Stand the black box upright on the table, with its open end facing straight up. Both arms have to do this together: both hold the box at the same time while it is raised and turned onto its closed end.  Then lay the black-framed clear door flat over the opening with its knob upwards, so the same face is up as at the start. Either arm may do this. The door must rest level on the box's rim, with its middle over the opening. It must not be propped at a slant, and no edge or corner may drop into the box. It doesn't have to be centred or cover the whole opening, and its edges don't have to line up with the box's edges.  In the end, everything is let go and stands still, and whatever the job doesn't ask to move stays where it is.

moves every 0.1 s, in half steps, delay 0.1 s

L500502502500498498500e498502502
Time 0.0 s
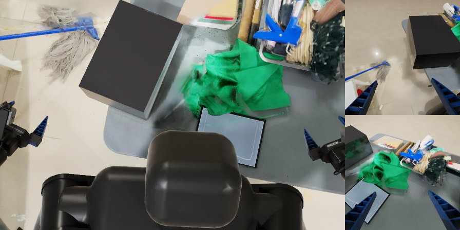C580 R599794298472559576594500534101e579765195 L395797309534558574591499459101e407771207

L500508512498496490500e498506510
L502518524495492483500e494512525
L506526538492488475500e489518536
L510532549489486467500e487522549
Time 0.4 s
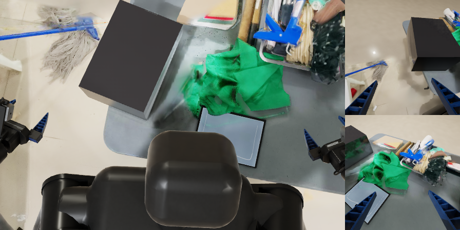C580 R599794298472559576594500534101e579765195 L395800313536556574593486465101e406773212

L515540560486486460500e485524561
L523546569481484456500e484524569
L532552574477484455500e488522577
L539554579473484454500e489520585
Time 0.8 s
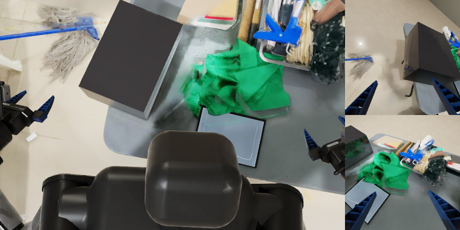C580 R599794298472559576594500534101e579765195 L399810326545554571587453481101e403778225

L547556584467484455500e490516593
L553556583463486457500e493510596
L557554580461486459500e495504598
L558550576458484464500e499496597
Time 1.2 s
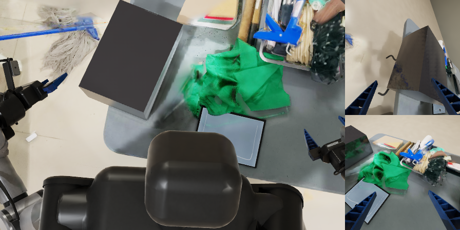C580 R599794298472559576594500534101e579765195 L409822343554556563567426509101e402780244

L557548570457484468500e501490597
L554542564456486474500e503484595
L547538555456486480500e504478590
L540532548459484486500e507474582
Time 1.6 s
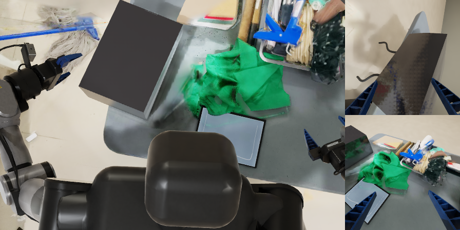C580 R599794298472559576594500534101e579765195 L420832355559563550547423542101e402777262

L529528542460484490500e507472574
L520522535465484495500e509470569
L513516530469484499500e509472557
L508514523474486500500e507474547
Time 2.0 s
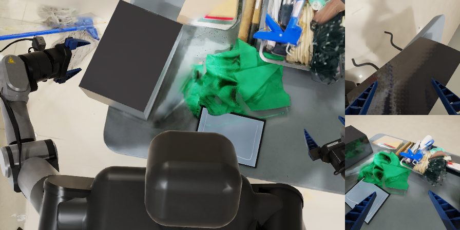C580 R599794298472559576594500534101e579765195 L425837362557572539536436567101e404772276

L501508518480488501500e506476540
L498504512486492500500e504482528
L499502506492496501500e502490516
Le501496506
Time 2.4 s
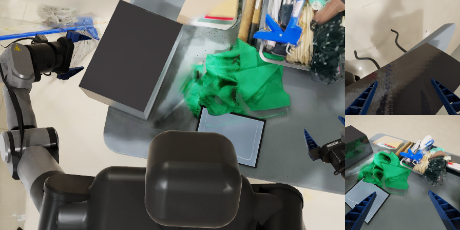C580 R599794298472559576594500534101e579765195 L425839365555577534531444577101e405768282

hold
hold
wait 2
R497502505e500502502
R488510516503498504500e502508510
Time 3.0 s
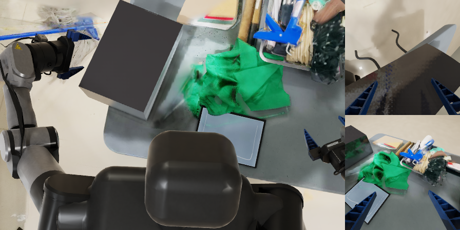C580 R599795298473560576594500534101e579766196 L425839365554577534532444577101e405768282

R475522534505494507500e503518522
R463534548506492511500e503526532
R445542563506490513500e502534542
R429550576506488515500e502538552
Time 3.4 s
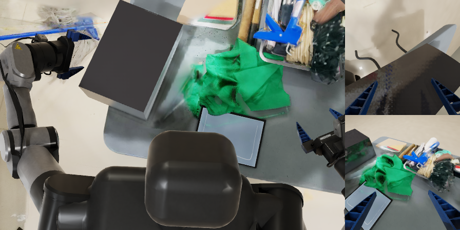C580 R592801308465555576592505539101e580770201 L425839365554577534532444577101e405768282

R408554585506484515500e502540562
R390558588504480514500e501540569
R372556589504474512500e500538577
R355556585505472509500e496536582
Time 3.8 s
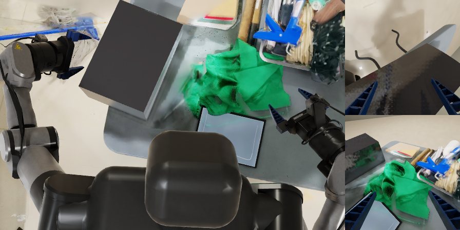C580 R571813325450548572585511551101e580777214 L425839365554577534532444577101e405768282

R344554577505470505500e495530584
R334552564504466501500e491526586
R334548552504464497500e489520587
R338546539505464493500e487516585
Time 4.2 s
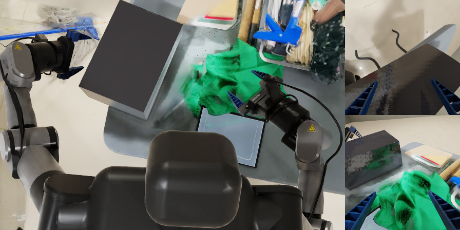C580 R543823337437546562574510567101e578782228 L425839365554577534532444577101e405768282

R346542524506464489500e486510579
R358540512508466487500e487504573
R377538503510466484500e486502567
R396538496507470483500e487498561
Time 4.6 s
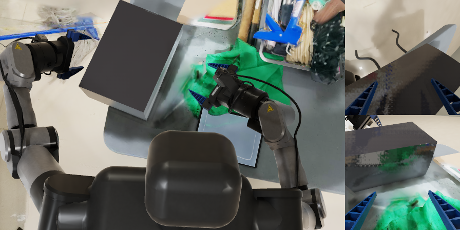C580 R510833341427550546553499585101e576784245 L425839365554577534532444577101e405768282

R418532494508474485500e488496552
R436526492508478487500e490496542
R459520494506486489500e492496530
R475512496503490493500e495498517
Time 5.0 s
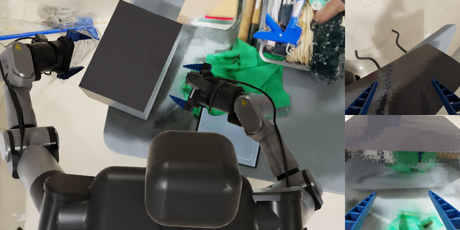C580 R497838340426555538539490591101e574784253 L425839365554577534532444577101e405768282

R490506498e497498509
hold
hold
hold
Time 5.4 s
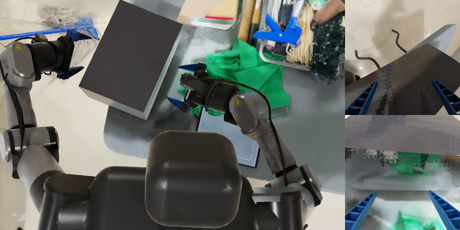C580 R496839340425556536537489592101e573783255 L425839365554577534532444577101e405768283

hold
R495504505500500500460 L509504503500500500460
R487506510500500500460 L517506505500500500460
R481506511500500500460 L523508507500500498460
